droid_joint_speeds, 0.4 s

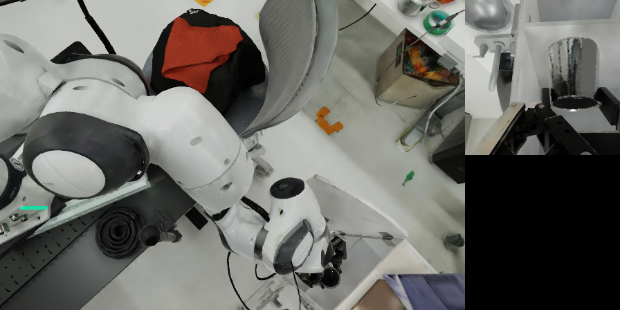R joints -25 72 -38 -85 -49 174 111, 644 418 127, 71 -7 -71, 7 100 -2, 56. Camera 392 309 950, -18 16 -97, 66 75 0

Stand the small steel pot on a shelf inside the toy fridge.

[-0.29, 0.25, 0.18, 0.50, 0.10, -0.12, -0.26, 0.82]
